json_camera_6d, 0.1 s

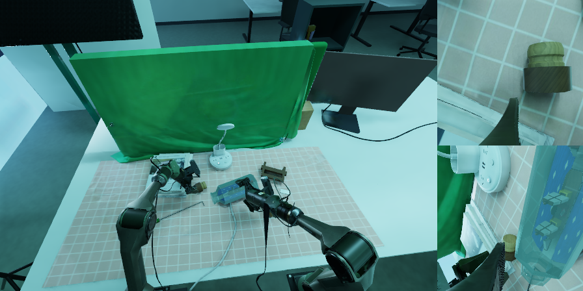R 111 213 868, -43 -2 90, 39 90 20, 99. L -130 198 948, 36 49 79, 42 67 -61, 74. Camera 916, -2 -66 -75
{"right": {"position": [0.111, 0.213, 0.868], "rotation": [0.817, -0.438, 0.376, 0.389, 0.899, 0.201], "gripper": 0.099}, "left": {"position": [-0.130, 0.198, 0.948], "rotation": [0.832, -0.554, -0.038, 0.420, 0.672, -0.611], "gripper": 0.074}}

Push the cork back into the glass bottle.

{"right": {"position": [0.113, 0.219, 0.876], "rotation": [0.869, -0.373, 0.326, 0.334, 0.927, 0.170], "gripper": 0.100}, "left": {"position": [-0.124, 0.198, 0.952], "rotation": [0.826, -0.562, -0.047, 0.423, 0.672, -0.607], "gripper": 0.074}}
